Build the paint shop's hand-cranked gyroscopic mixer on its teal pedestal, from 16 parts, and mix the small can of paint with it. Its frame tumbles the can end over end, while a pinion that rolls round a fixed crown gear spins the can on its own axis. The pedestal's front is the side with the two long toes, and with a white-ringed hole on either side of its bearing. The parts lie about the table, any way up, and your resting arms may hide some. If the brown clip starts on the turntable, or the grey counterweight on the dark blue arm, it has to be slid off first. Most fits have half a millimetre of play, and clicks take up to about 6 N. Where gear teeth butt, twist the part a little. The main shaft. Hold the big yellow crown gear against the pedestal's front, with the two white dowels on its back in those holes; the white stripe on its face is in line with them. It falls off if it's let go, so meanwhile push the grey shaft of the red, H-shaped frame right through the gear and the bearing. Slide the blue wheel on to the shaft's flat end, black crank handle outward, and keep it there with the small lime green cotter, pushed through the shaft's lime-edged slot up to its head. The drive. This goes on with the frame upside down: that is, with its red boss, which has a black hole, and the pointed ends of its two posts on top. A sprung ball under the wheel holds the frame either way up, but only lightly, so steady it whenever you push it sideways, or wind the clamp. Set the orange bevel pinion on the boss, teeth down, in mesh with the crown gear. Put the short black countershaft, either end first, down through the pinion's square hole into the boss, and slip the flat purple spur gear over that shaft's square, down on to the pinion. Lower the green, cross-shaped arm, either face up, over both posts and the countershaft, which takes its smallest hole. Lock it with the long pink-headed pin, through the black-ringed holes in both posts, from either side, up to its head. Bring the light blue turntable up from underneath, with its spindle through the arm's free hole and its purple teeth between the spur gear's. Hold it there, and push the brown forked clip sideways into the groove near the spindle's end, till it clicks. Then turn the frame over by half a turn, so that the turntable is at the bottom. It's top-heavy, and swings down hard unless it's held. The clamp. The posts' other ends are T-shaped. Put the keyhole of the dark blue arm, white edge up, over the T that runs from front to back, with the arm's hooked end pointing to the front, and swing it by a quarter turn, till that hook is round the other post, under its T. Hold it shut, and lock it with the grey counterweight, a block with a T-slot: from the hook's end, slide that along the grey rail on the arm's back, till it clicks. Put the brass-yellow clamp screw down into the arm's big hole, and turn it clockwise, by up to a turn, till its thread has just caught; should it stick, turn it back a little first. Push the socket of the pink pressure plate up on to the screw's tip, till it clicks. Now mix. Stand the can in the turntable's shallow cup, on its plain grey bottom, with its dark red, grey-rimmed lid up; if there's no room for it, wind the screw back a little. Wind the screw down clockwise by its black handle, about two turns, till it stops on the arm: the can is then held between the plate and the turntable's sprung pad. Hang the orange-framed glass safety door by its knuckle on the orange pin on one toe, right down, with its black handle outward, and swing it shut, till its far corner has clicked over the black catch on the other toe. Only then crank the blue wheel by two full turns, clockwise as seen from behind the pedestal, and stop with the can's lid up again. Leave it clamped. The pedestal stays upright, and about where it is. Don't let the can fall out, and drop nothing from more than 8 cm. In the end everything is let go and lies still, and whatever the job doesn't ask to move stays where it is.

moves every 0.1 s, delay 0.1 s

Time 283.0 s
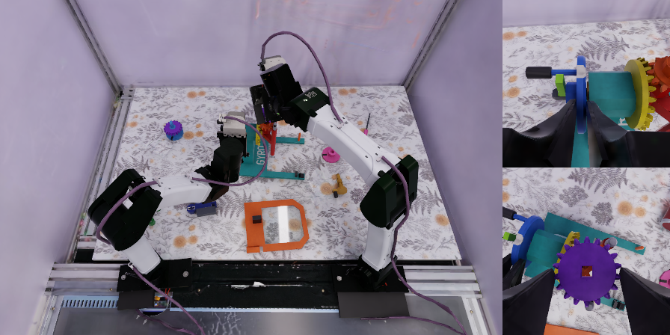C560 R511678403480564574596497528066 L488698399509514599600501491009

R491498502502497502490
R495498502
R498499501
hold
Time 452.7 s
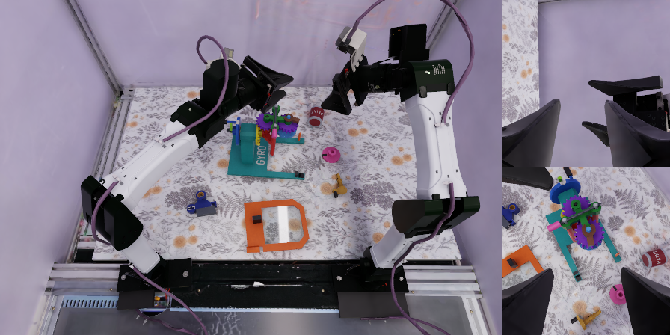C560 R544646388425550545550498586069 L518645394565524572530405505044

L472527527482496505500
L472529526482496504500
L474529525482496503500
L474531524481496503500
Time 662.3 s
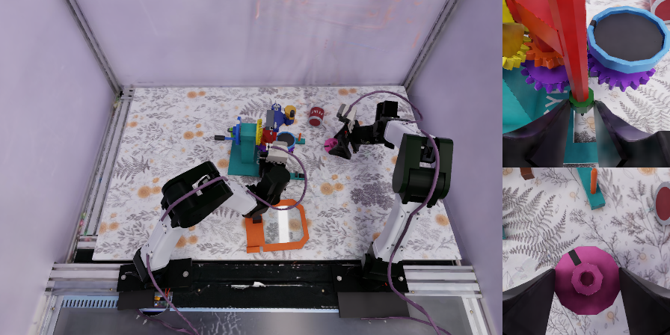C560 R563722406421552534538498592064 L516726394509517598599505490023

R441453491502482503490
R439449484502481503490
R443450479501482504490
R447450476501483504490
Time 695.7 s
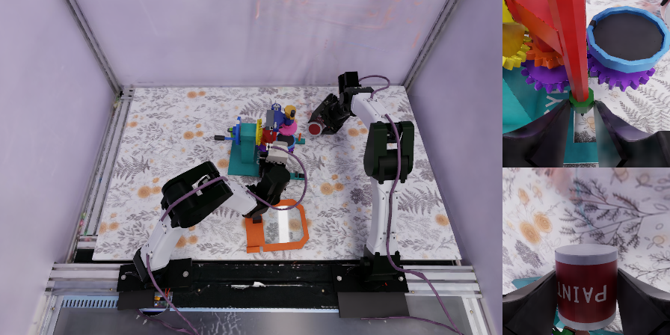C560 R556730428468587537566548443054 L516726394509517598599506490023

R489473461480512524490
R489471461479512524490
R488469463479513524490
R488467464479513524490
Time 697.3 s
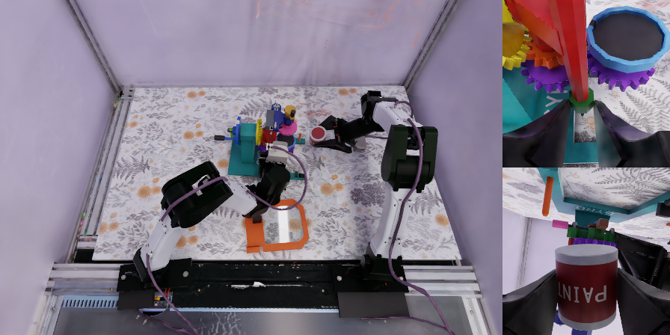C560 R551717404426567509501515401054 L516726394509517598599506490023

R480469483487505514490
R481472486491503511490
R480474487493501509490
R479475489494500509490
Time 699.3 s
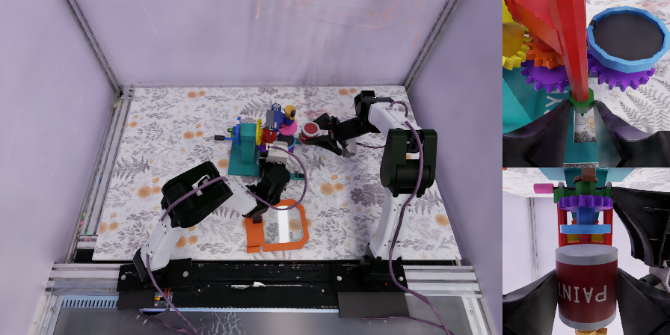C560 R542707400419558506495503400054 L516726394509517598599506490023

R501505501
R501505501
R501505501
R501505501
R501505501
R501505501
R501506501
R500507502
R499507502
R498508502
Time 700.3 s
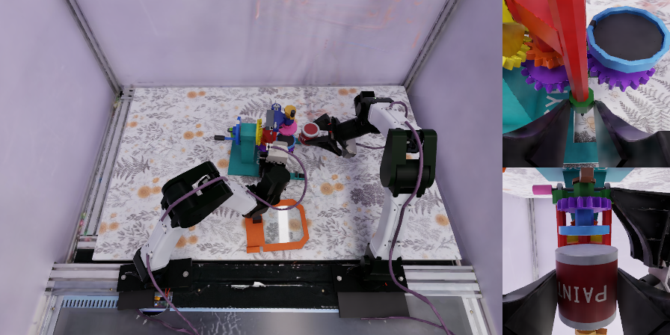C560 R542708400418558505495502400054 L516726394509517598599506490023

R497506502
R496506502
R494505502
R494504502
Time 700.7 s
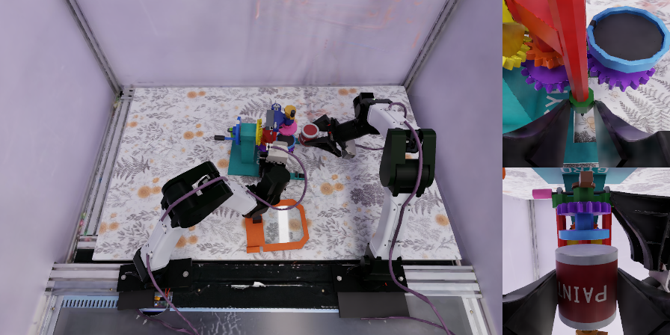C560 R542709400418558505495502400054 L516726394509517598599506490023

R495503502
R497502503
R499502502
R499502502
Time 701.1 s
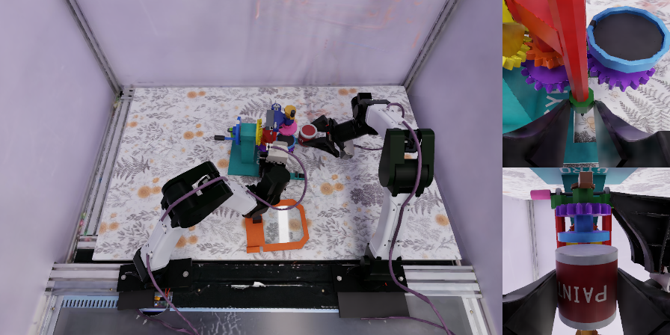C560 R541710400418558505495502400054 L516726394509517598599506490023

R499502502
R499502502
R499502501
R500502501
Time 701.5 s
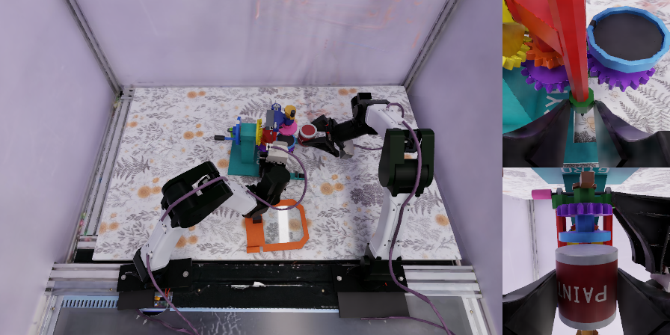C560 R540710400418558505495502400054 L516726394509517598599506490023

hold
hold
hold
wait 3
R500498500
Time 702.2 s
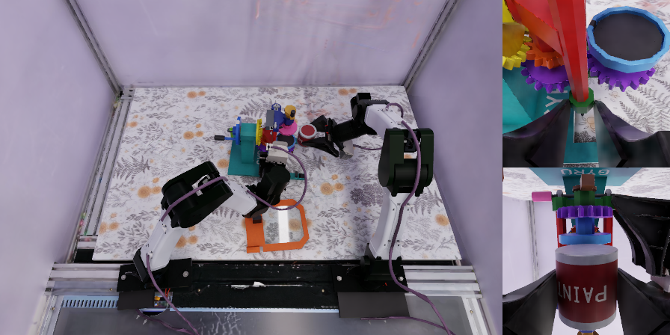C560 R540710400419558505495502400054 L516726394509517598599506490023

R500498500
R500497500
R499497500
R498498500
R497498501
R496498501
R495498501
R494498501
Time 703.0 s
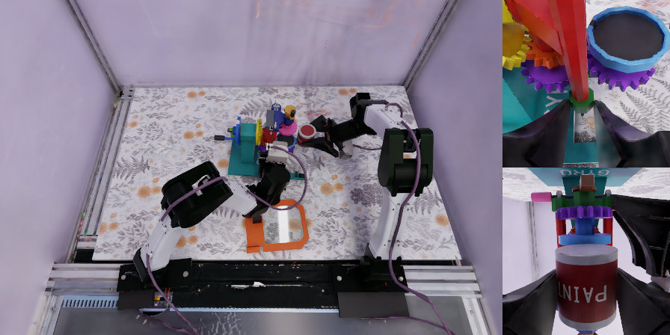C560 R540710400419558505495502400054 L516726394509517598599506490023

R493498501
R493498501
R492498501
R491498500
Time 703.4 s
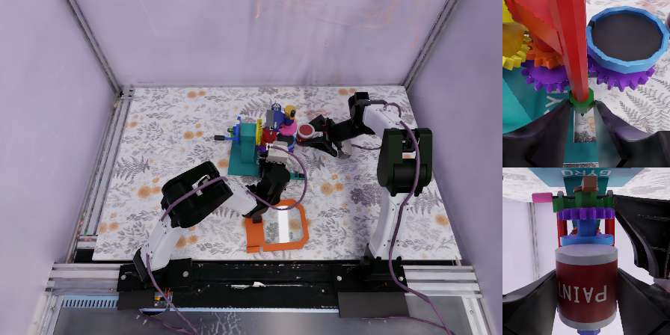C560 R539711401419559505494502400054 L516726394509517598599506490023

R491497499
R492497498
R492497497
R492496497
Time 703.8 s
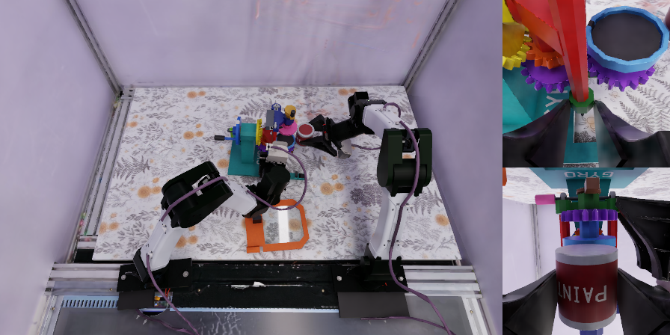C560 R539711401420559506494501400054 L516726394509517598599505490023

R492496497
R492496497
R492496497
R493496497
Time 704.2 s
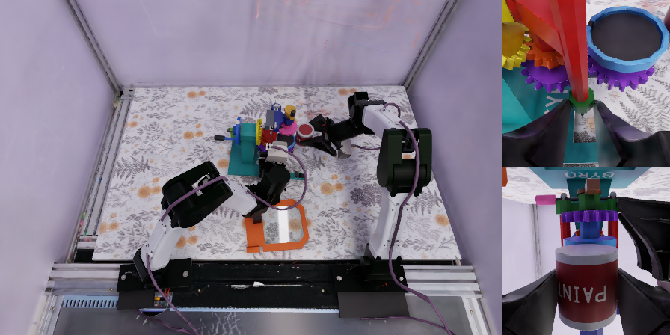C560 R539711401420559506493502400054 L516726394509517598599505490023

R493496497
R494496497
R494495497
R493495497
R493495497
R496495496
R498495496
R499494496
R501494496
R503493495
R504493495
R504493496
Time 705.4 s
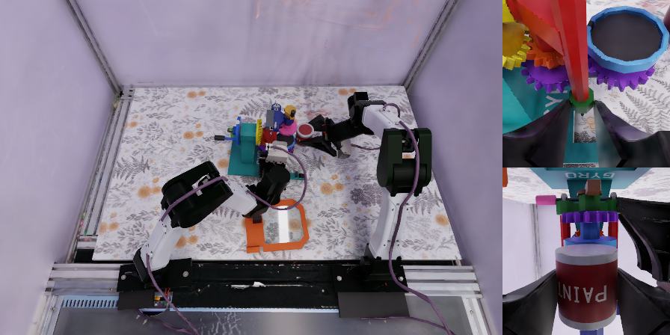C560 R539711401420559506494502400054 L516726394509517598599505490023

R505493496
R505493496
R504493497
R504493497
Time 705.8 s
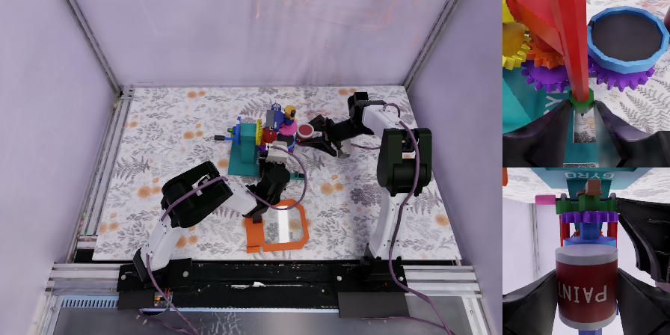C560 R539711401420559506494503400054 L516726394509517598599505490023

R504493497
R504493497
R504493498
R504493500
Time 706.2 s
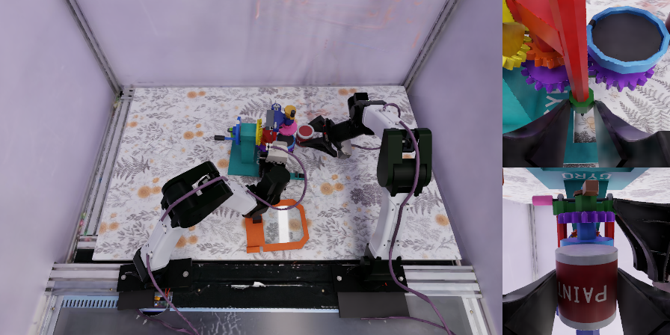C560 R539711400420559504496501400054 L516726394509517598599505490023

R503493503
R504493505503501501490
R504494506503502501490
R503495506503501501490
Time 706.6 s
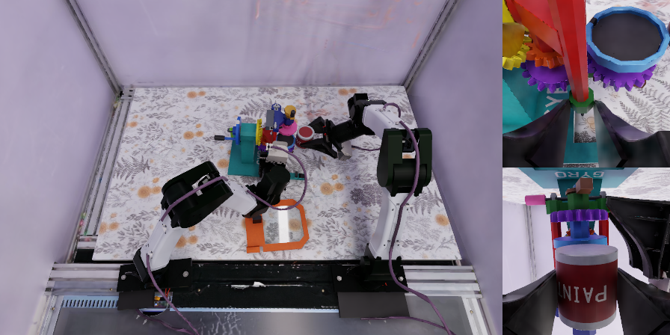C560 R539711399419559503496500400054 L516726394509517598599505490023

R501495505
R501495504
R501497503
hold
hold
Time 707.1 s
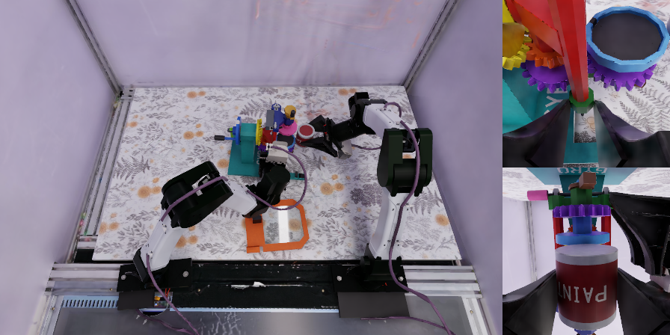C560 R539710400419558504496501400054 L516726394509517598599505490023

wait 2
R500499501
R501498501
R501497502
R500497502
R500498501
hold
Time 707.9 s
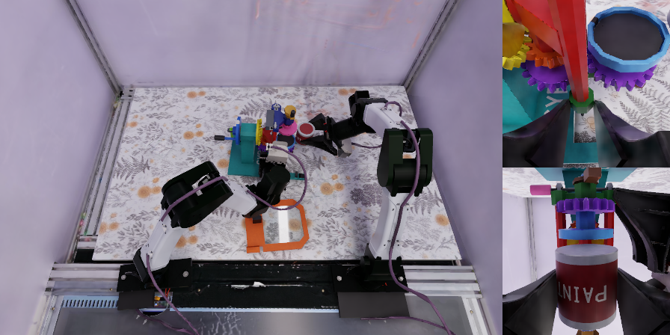C560 R539708401418557505496503400054 L516726394509517598599505490023

R500502499
R500502499
R500502499
R500502499
R500502499
R500502499
R500502499
R501502499
R501502499
R501502500
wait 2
R500502500
R500503500
R499504500
R499504500
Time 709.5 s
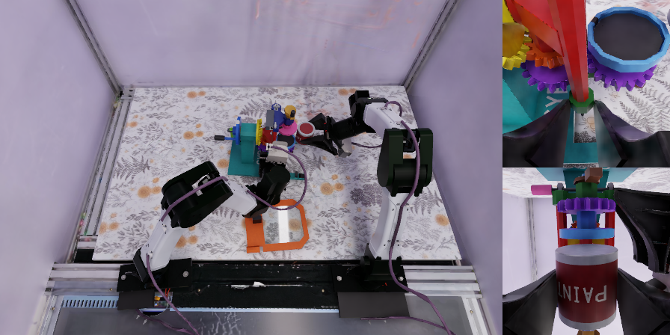C560 R539709401419558505496503400054 L516726394509517598599505490023

R497503499
R497503499
R495503499
R493503499
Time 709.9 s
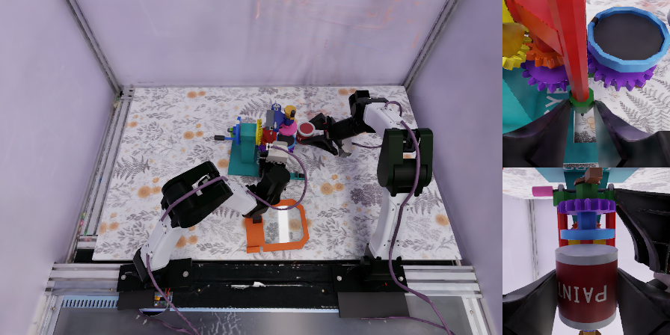C560 R539709401419558505495502400054 L516726394509517598599505490023

R490504499
R488504498
R490505497
R493505497
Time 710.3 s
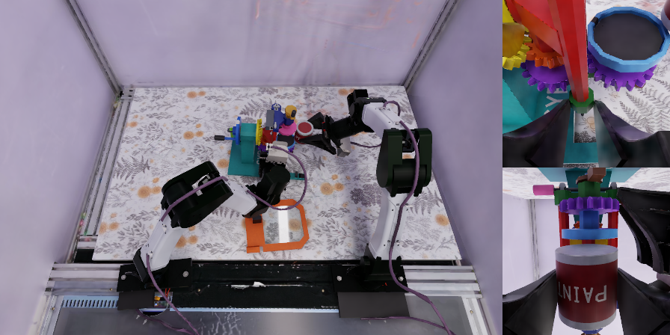C560 R538708402419559506494503400054 L516726394509517598599505490023

R493504496
R493504495
R493504495
R493505494
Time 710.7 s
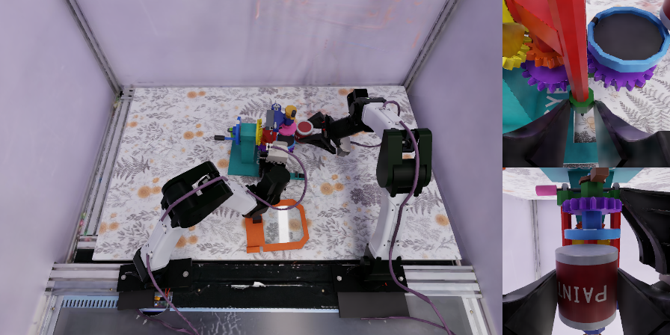C560 R538708402419559507494503400054 L516726394509517598599505490023

R494504494
R494504495
R494503496
R497501499
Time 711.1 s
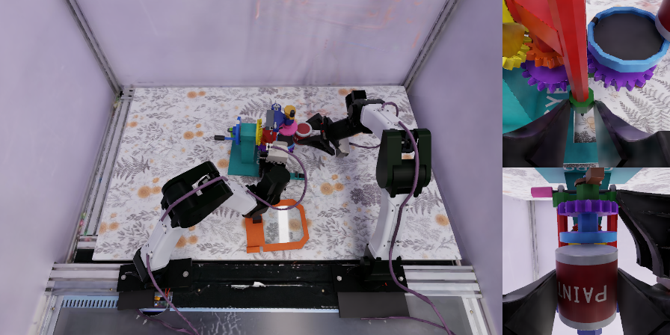C560 R535709400419559504496503400054 L516726394509517598599505490023

R505501502
R507501503
R506501503
R505501502
R504500502
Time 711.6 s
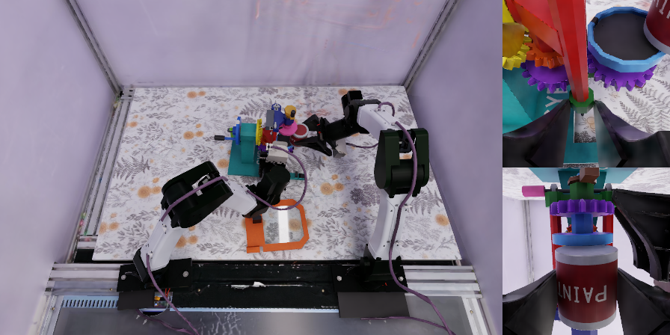C560 R535709400419559504497503400054 L516726394509517598599505490023

R502500501
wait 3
R498500500
R496500500
R493500500
R491500500
R488500501
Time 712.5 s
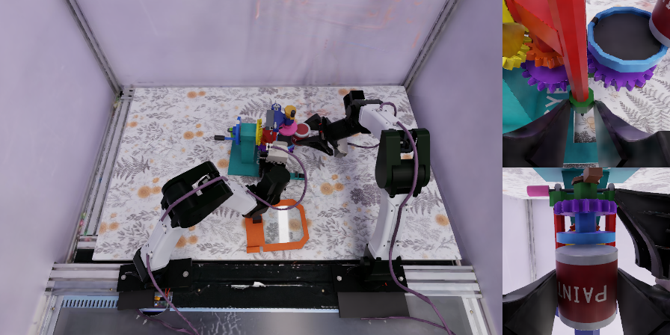C560 R535709401419558505496503400054 L516726394509517598599505490023

R485500500
R481500499
R481500500
R486499500
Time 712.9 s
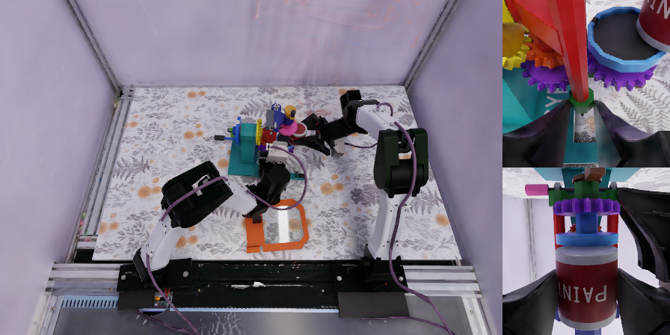C560 R532709401419558505496503400054 L516726394509517598599505490023

R488499501
R489499501
R488499501
R487500500
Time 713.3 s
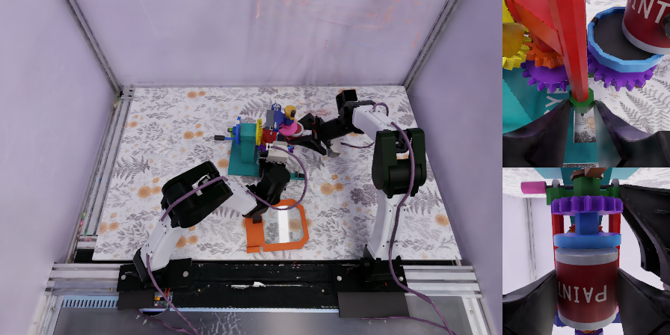C560 R530709401418557505496502400054 L516726394509517598599505490023

R487500500
R489500501
R490500501
R493500501
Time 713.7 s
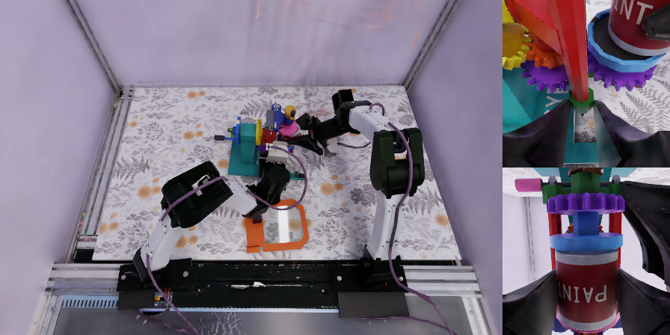C560 R527709401418557505496502400054 L516726394509517598599505490023

R494500501
R495501501
R495501500
R496501500
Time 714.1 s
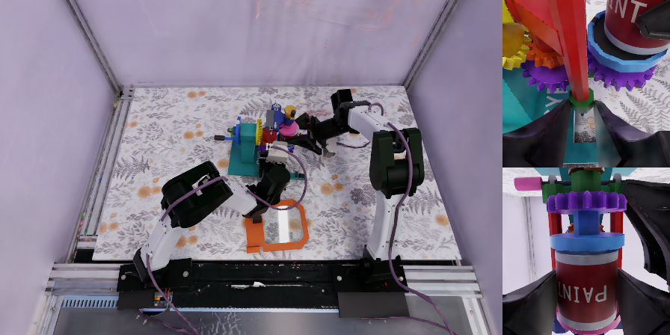C560 R527709402418557505495502400054 L516726394509517598599505490023

R496501500
R496501500
R498501500
hold
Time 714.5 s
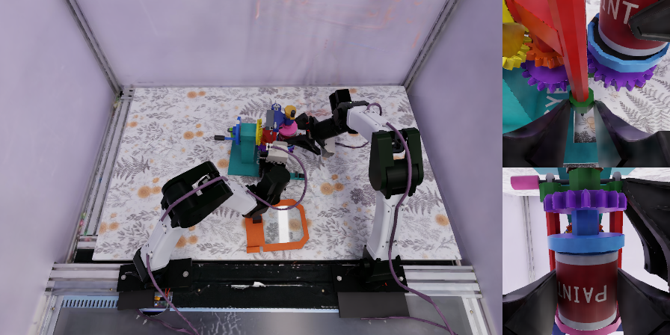C560 R525709401418557504496502400054 L516726394509517598599505490023

R502501501
R502500501
R502499501
R501499501
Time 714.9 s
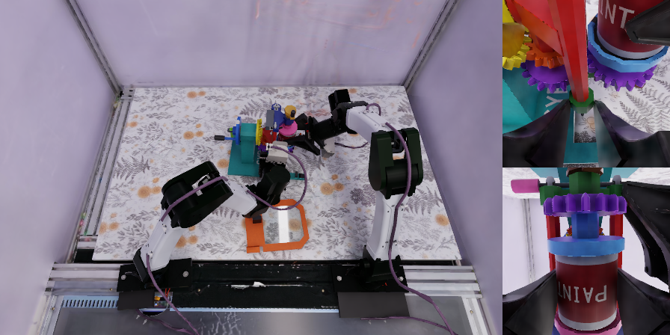C560 R525710401419558505496502400054 L516726394509517598599505490023

R501498501
R501498501
R501498501
R501498501
R500498501
R499499501
R499500501
R498501501
R498503501
R498504501
R498505500
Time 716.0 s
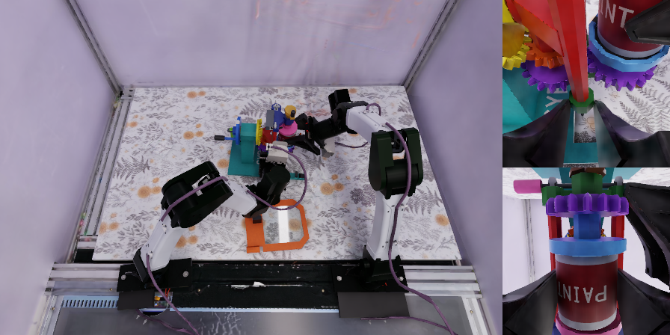C560 R525710402419558505495503400054 L516726394509517598599505490023

R498506499
R498506499
R498506499
R498506499
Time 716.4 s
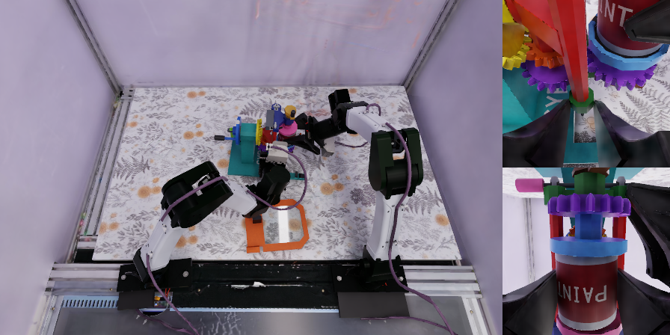C560 R525710402419558506495504400054 L516726394509517598599505490023

R499506499
R499506499
R499506499
R499505499
R499505499
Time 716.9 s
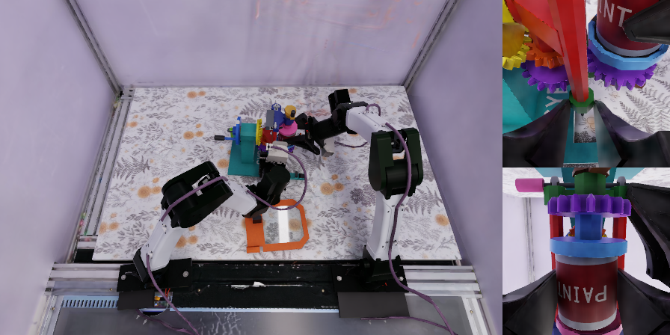C560 R525710402419558506495504400054 L516726394509517598599505490023

R499505499
R499505499
R500505499
R500505499
